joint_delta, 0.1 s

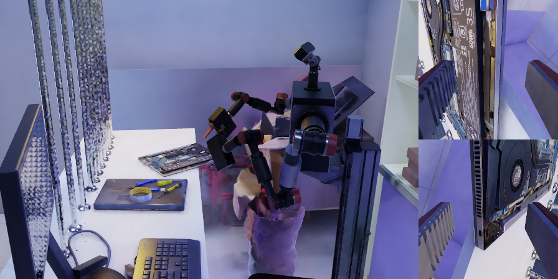R joints 149 -36 -132 -103 83 62 -98, 521 -259 44, 55 58 -60, 41 44 80, 46. L joints -96 -113 148 -117 18 87 84, 477 -12 33, 58 -55 -60, -43 42 -80, 46. Torso joints 661. Base. Head -14 49. Camera 151 1792 803, 16 -92 -34, -98 -18 0

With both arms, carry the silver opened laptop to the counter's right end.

R487476508518481500488500 L499497496517500486500501 B500500500 E500500
